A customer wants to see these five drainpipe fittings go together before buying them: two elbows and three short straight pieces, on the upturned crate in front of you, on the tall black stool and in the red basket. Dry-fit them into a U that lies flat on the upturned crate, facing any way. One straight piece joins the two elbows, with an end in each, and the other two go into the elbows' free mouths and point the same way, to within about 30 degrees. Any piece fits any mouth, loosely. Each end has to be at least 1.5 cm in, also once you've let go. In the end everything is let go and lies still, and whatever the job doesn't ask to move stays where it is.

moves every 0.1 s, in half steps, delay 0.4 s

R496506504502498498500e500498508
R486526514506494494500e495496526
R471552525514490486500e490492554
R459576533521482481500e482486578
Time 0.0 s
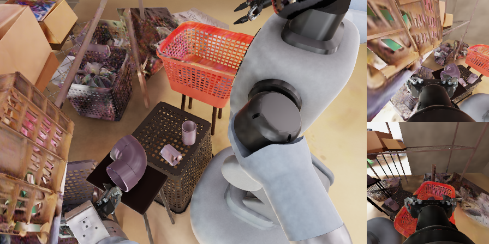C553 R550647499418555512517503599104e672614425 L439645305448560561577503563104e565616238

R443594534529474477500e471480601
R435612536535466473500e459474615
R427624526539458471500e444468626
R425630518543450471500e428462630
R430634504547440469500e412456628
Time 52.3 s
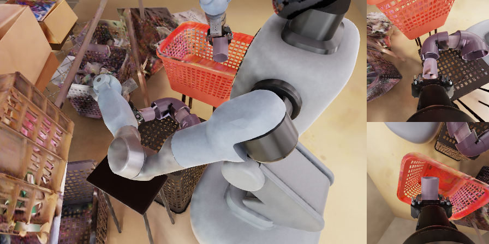C553 R543672491520587545402520506069e579535471 L451731433523593530560510421062e469650329

R467450457514464488490e452458427
R463448453516466488490e454460423
R461446451516466486490
R458442445514466488490
R454438441514466488490
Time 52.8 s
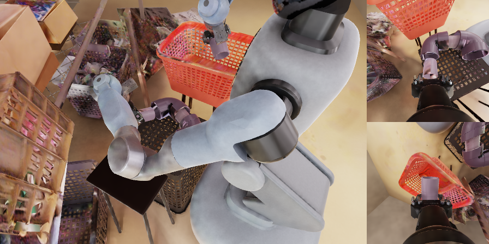C553 R535659482513577562407531481069e567525456 L451731433523593530560510421062e469650329

R456440443514468490490
R457446447512472492490e495486460
R475468469506484496490e498496486
R486490488
R496498500
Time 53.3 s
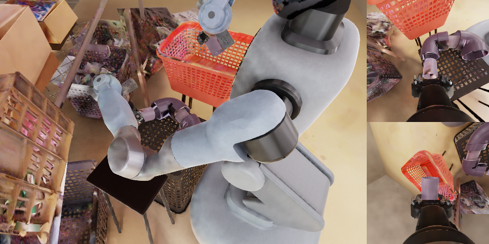C553 R525646470502568573418543462069e561518442 L451731433523593530560510421062e469650329

R496498500
R496498500
R496498500
hold
R492502498e494502500
R476510493498492498490e486508508
R454526487494482498490e473518517
R437542478490474498490e463526527
R423556468488468496490e453538535
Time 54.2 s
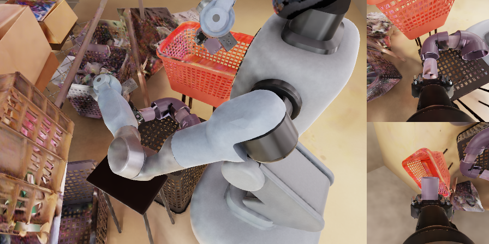C553 R522642466499566575422546458069e559518439 L451731433523593530560510421062e469650329

R411568455484462494490e443548540
R404580443482458493490e439558546
R402588431480454493490e435570548
R406598417478452493490e435582550
R413604407478452493490e435592550
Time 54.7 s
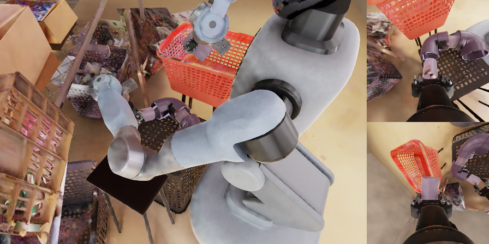C553 R504653460482572567438544435069e550525445 L451731433523593530560510421062e469650329

R423608398478450493490e437602548
R435608392478450493490e445608546
R451606393478454493490e453612543
R465604393478456493490e461616537
R477602397482458493490e469620533
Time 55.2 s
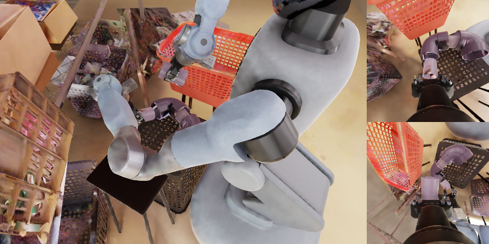C553 R478677438460583539476532408069e536545457 L451731433523593530560510421062e469650329

R491598404484460494490e475620527
R501594410484464496490e483616522
R510586422488468496490e491608518
R518580432490472494490e498602512
R520572441492476496490e502590508
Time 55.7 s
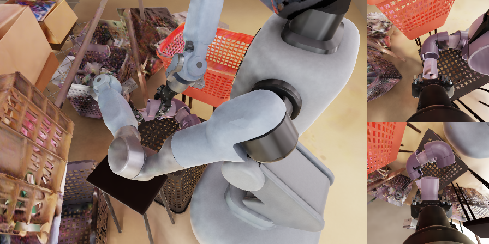C553 R468702409454589507519517403069e526572465 L451731433523593530560510421062e469650329

R519562455494482498490e504578506
R521550463496486496490e506562504
R517536474496490496490e506544502
R508522484498494498490e504526502
R504510496e502512500
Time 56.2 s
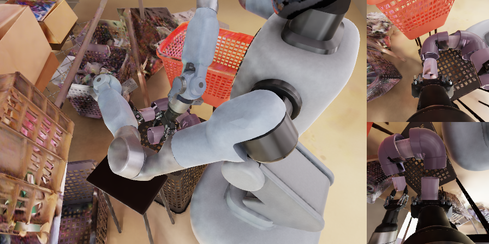C553 R471721391457590488544509411069e525595469 L451731433523593530560510421062e469650329

R502504498
hold
hold
hold
R500512500 L508504502502498498490
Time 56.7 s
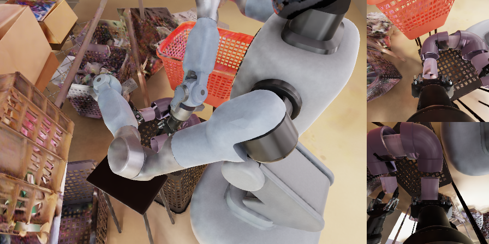C553 R473725388459590485548508413069e525603469 L451731433523593530560510421062e470650329

R498522504 L514506506504498496490
R498528506500504498490 L518506509504498496490
R498528506 L518502511e492492496
R504526506 L520498515e488486498
R508524508 L514496510
R518518511 L512494510502500498490
R522510515 L512494510504500494490
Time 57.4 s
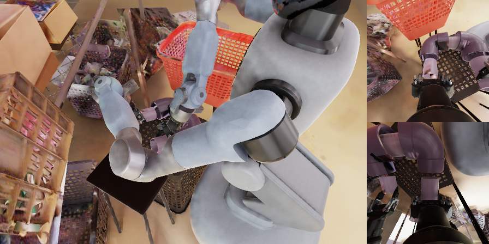C553 R472729389459590486547507412069e526605469 L454733435525591532562511422062e470650328

R526502513 L512498510506500490490
R528496509 L510506508508498488490e494494496
R522500509502500492490e492482496 L512512506508498488490e494494496
R518506509506500486490e482480485 L508514502506500492490
R512508508508500486490 L510510508504498494490
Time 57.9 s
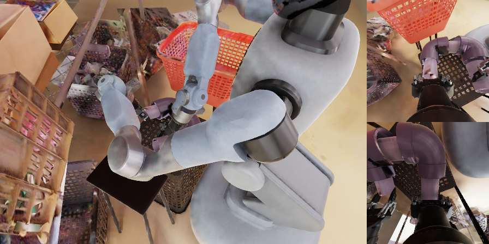C553 R475732392459590486546508412069e526606469 L458731437528590534561511422062e469649329

R514512512508502488490 L514510510504498494490
R514510512506500490490 L518506515506500492490
R518510513506500492490 L514506512506500492490
R510506510 L508506506
R512506508502500494490 L508504506e494494502
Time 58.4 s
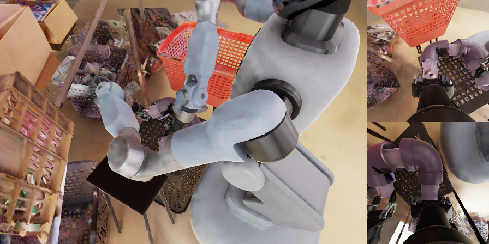C553 R482735394469595491547507412069e525604468 L461734440535585540562510423062e469650329

R516508508502500494490 L510504508502498496490e494492502
R512506510504500494490 L506504504502500496490
R510504506 L500504502
R506504504e504508504 L504502504
R508504506502500496490e506508506 L506500506502500498490
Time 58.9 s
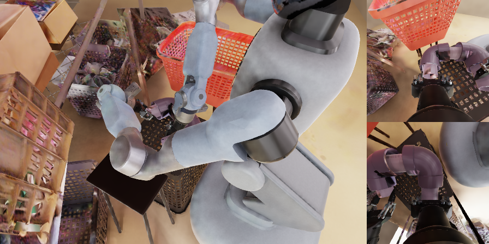C553 R484736396473596494547507412069e524604467 L464735442538582542563510423062e470650330

R512506504 L508502506
R508504504502500496490 L508504506502498496490
R510506506 L508502504
R508504504 L504502502
R506504502
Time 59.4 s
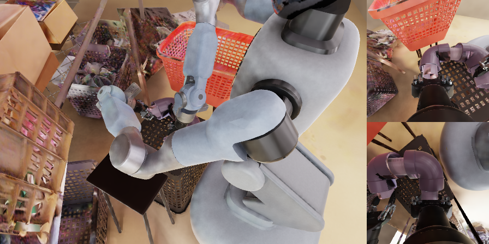C553 R486737398476597496548508413069e524605468 L465735442539581543563510423062e470650331

R506504502
R506504502
R506504502
R506502502
R506502502
R504502502
R504502502
R504502502
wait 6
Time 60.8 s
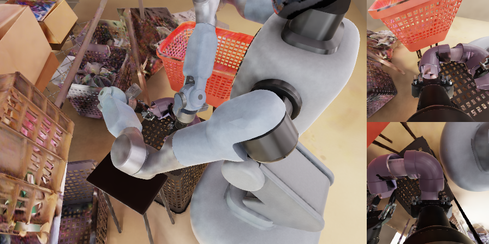C553 R487738398477597497548508413069e524605467 L466736443540580544564510424062e471651331

R500500498500500498524 L500500500502500500524
R500500498500500498524 L500500500502500500524
R498500498500500500521 L500500500500502500521
R492498498500500502507 L498500500500502500508
R494498498 L498500500
R494498500
R496498500
R496498500
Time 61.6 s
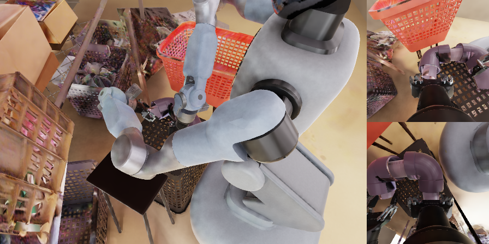C553 R488738398479598497548508413092e524604468 L466736443541580544564510423084e470651331

R500476498 L492486492
R504454498 L484474484
R500430494 L471458473
R494418492 L467446467
R480412487 L459444459
R474414485 L457446457
R474430487 L463454461
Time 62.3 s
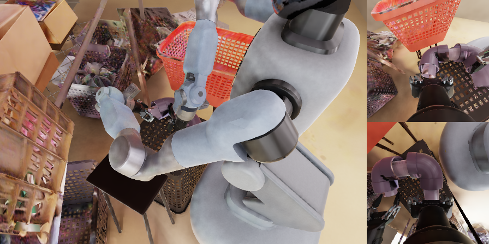C553 R488731398478598497547508412092e525600468 L463732440541580544563510423084e469649328

R476442489 L469462465e477468467
R488470494 L485478482e483476481
R496488496 L490494492
R504500500 L504500502
R504500500 L504500502
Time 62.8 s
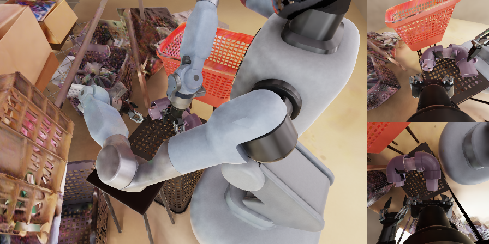C553 R482712396478597497547508412092e525589469 L454720429541580544564510424084e464644319

R506500500
R504500500
hold
hold
hold
hold
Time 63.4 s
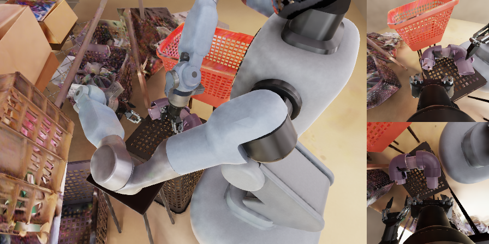C553 R482711395478597497548508412092e525587469 L453719428541580544564510423084e463642317

hold
hold
hold
hold
hold
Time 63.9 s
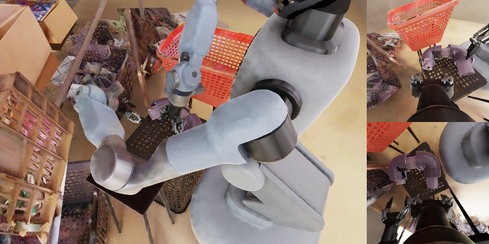C553 R482711395478597497548508413092e525587469 L453719429541580544563510423084e463642317

hold
hold
hold
hold
hold
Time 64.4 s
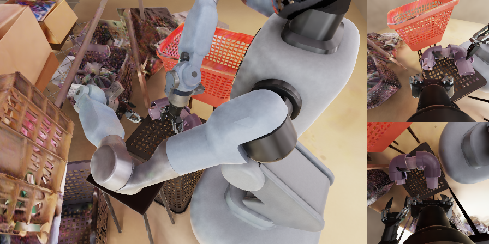C553 R482711395478597497548508413092e525587469 L453719429541580544563510423084e463642317

done
